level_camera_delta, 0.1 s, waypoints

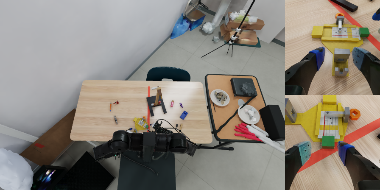R 50 1286 359, -74 51 45, 52 0 85, 38. L -72 1269 331, 48 35 81, 86 0 -51, 41. Camera 1328, 0 89 46, 100 0 0

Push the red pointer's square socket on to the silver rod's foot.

R503490499501503500501 L478480530494483499507
